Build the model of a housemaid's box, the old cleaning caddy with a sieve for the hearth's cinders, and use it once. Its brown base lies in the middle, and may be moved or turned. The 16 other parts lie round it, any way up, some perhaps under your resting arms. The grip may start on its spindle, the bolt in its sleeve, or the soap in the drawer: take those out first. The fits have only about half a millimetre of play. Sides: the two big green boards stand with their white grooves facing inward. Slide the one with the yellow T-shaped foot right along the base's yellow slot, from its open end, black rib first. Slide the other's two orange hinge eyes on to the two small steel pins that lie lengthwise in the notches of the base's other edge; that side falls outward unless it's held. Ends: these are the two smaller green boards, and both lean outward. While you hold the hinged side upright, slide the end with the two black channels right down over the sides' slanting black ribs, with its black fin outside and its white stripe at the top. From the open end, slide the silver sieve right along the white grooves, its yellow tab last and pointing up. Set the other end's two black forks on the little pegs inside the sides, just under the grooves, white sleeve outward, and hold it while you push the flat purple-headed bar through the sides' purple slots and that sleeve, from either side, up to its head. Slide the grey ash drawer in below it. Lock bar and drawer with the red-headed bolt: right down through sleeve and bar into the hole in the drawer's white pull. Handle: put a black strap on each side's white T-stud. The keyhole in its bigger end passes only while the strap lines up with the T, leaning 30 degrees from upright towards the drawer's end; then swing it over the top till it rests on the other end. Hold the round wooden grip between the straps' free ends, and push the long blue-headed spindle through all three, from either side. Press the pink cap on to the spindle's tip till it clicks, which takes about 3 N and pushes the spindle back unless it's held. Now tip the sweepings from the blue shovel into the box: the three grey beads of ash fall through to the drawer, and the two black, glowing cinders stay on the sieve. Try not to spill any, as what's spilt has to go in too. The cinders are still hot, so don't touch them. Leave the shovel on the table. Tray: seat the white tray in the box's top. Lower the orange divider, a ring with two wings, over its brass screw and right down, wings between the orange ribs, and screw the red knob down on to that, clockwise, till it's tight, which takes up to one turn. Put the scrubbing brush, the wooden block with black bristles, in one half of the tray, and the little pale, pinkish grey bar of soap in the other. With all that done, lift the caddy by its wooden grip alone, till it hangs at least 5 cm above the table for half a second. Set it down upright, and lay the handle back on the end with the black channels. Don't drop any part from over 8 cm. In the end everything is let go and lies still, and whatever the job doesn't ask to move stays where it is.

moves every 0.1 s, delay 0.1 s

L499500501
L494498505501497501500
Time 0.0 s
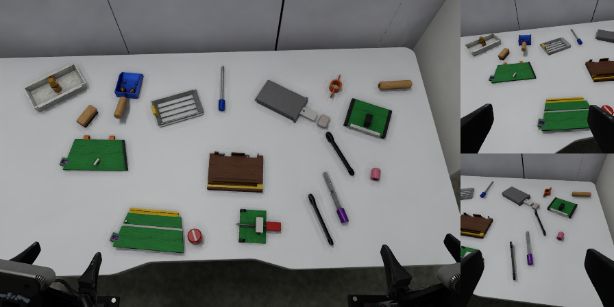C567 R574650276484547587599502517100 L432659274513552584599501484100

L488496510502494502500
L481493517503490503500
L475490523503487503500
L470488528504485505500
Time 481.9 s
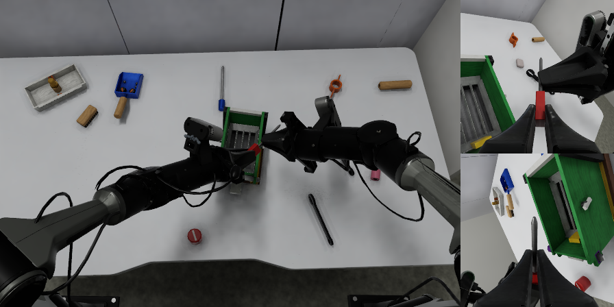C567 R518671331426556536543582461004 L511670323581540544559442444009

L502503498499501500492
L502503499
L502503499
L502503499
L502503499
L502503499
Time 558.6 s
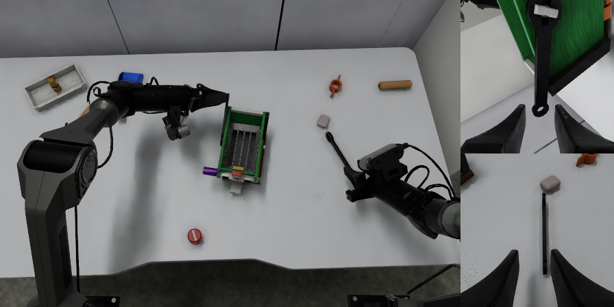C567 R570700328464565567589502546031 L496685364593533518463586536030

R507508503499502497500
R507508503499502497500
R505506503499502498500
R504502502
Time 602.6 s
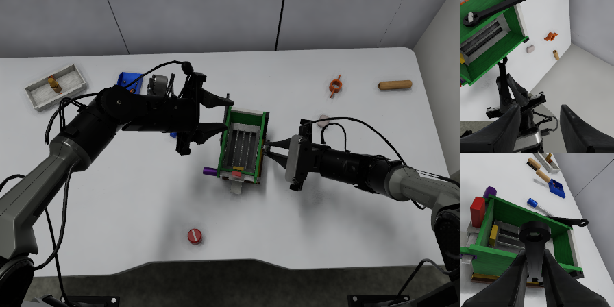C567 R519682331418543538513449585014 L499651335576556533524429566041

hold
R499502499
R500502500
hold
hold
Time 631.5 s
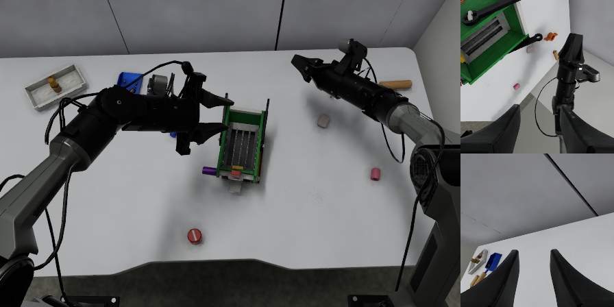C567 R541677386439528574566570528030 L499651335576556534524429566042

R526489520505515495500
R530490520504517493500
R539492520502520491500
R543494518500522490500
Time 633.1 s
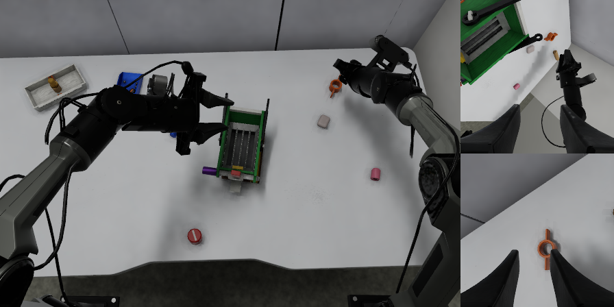C567 R571689383492572569585541467030 L499651335576556534524429566042

R460497476487486514500
R470494485493490510500
R469489487495489511500
R465486487497487512500
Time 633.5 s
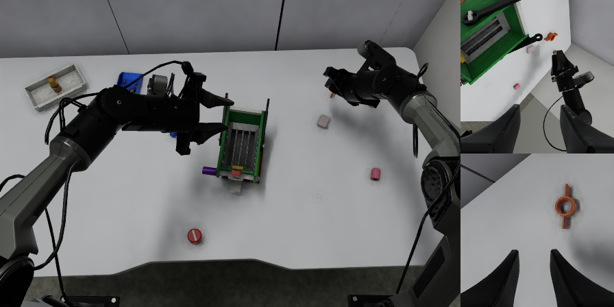C567 R561689375474579555584547472030 L499651335576556534524429566042

R470487490498489511500
R468483490499489512500
R465479490500487514500
R471480492500489512500
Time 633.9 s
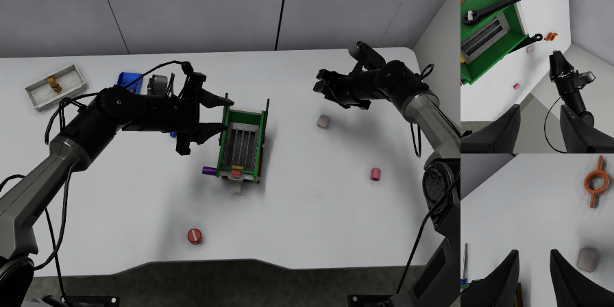C567 R553686370458577548580556480030 L499651335576556534524429566042

R468476491502488513500
R465471490503487515500
R462465489505485517500
R460461488507483519500
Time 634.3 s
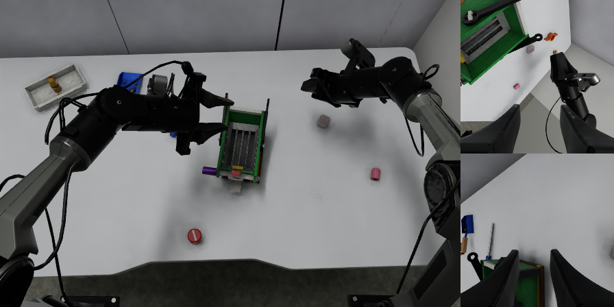C567 R543680367442570542574567491030 L499651335576556534524429566042

R463457488509483519500
R466455489511484518500
R478467494508490513500
R487479498505495507500
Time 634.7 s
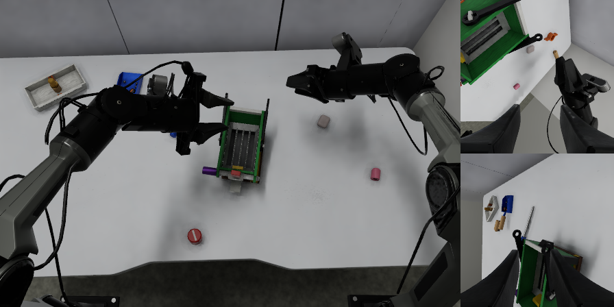C567 R533669363424554535560580508030 L499651335576556534524429566042

R494490501502498504500
R496493501
R496494501
R496494501
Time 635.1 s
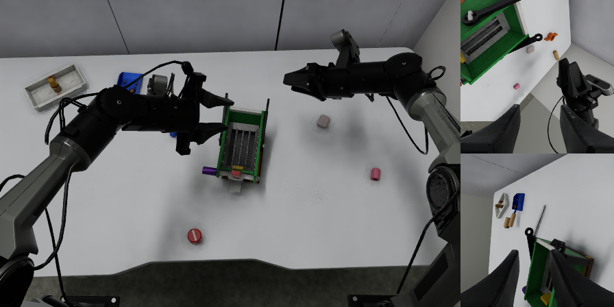C567 R531666363421551535557581511030 L499651335576556534524429566042

R497495502
R497495502
R497495502
R496495501
R496495501
R497496501
R498497501
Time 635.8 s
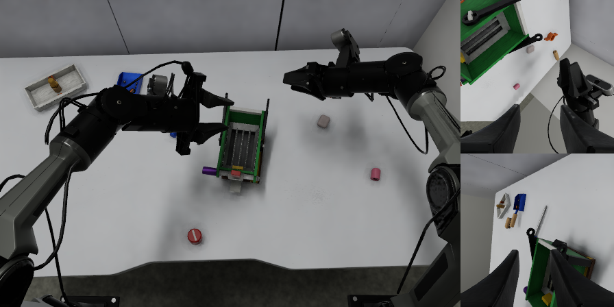C567 R531666363421550535556582511030 L499651335576556534524429566042

R498497501
R498498501
R498499501
R499499501
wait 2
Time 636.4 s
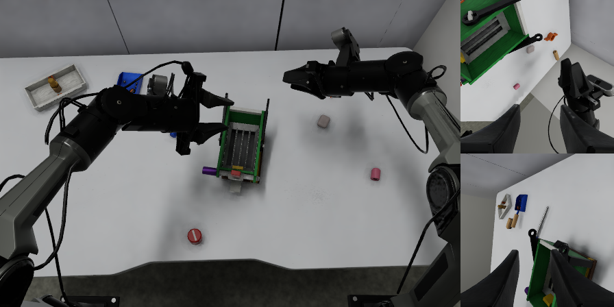C567 R531665363420549535556582512030 L499651335576556534524429566042

hold
R495493497505494502500
R490486495509489504500
R492491494512484500500
R496499496513483495500
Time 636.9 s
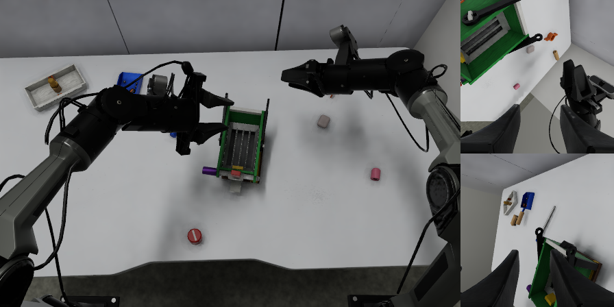C567 R529662362417545532553582521030 L499651335575556534524429566042

R502513498512484489500
R507523499511484484500
R512530500509486481500
R515532501508487480500
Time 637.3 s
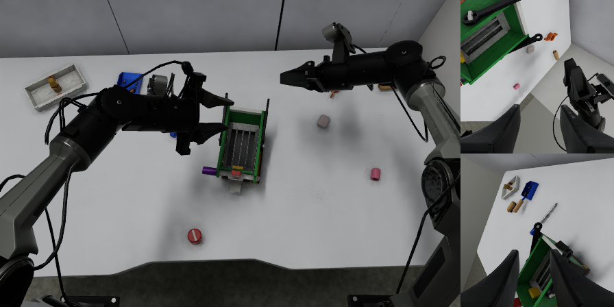C567 R529664362416550524555572542030 L499651335575556534524429566042

R519533503508488479500
R522533504508487479500
R525532506508487479500
R527532506507488479500
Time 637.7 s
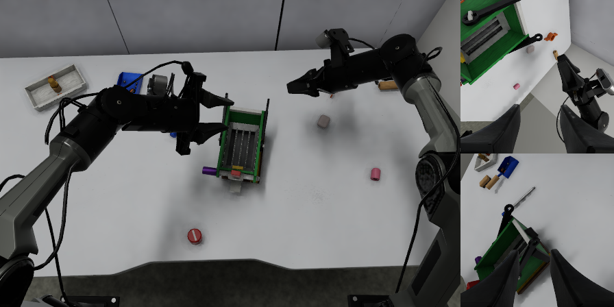C567 R536674364427566517562552559030 L499651335575556534524429566042

R529530507507488478500
R530529508507488478500
R532528509506488478500
R533527509506488478500
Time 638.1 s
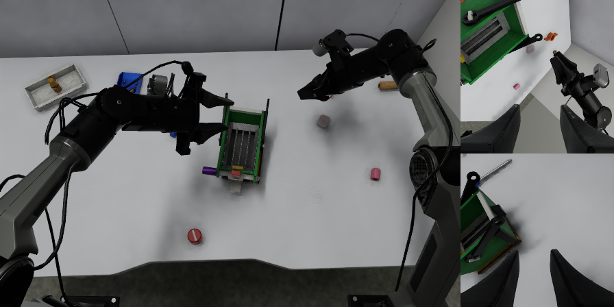C567 R543681366439578515562535570030 L499651335575556534524429566042

R535525509505488478500
R536524510505488478500
R538522511505488478500
R539520511505488478500
